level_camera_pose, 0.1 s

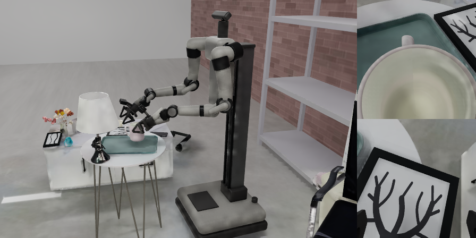R -360 735 2008, -73 67 -14, -33 -17 93, 89. L -238 708 1783, -81 50 31, 35 -2 94, 82. Base. Camera 823, 0 34 94, 100 0 0
R410684752427567486467483593089 L440677696419550531535498594082 B500500500

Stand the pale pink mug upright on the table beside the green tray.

L439677686417550524527499596041
